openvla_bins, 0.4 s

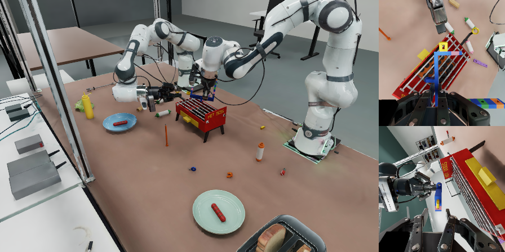R -53 -183 1305, 100 -4 8, -4 56 83, 43. L 88 -153 1281, -5 57 82, 18 -80 57, 8. Camera 806, 0 -84 -55

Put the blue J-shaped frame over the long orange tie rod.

143 127 129 128 128 128 128 128 128 128 128 128 128 0
